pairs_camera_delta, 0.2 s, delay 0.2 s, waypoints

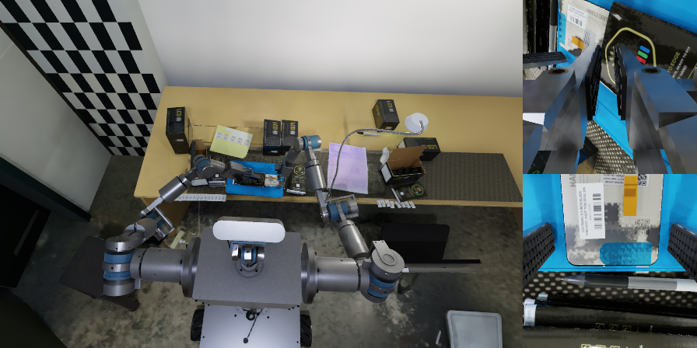R 92 36 1458, -18 46 87, 8 -87 48, 82. L -23 21 1422, 68 21 70, -70 47 54, 10. Camera 1307, 2 -48 -88

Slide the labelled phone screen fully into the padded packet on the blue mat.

R: position x=-1 y=+0 z=-1 rotation rx=-0.3 ry=+0.0 rz=+0.2 grip=+2 | L: position x=-11 y=-4 z=+4 rotation rx=-0.1 ry=-0.4 rz=-0.2 grip=+1
